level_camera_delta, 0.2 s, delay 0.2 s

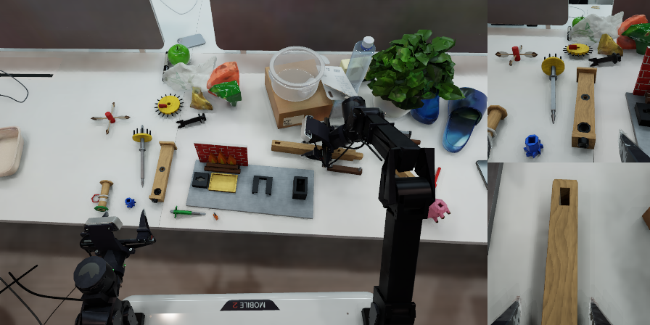R 154 835 501, -71 70 11, 16 0 99, 45. L -320 724 257, -3 18 98, 100 -3 4, 88. Camera 863, -4 88 48, 100 4 0

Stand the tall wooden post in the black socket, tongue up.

R496509502500500498455
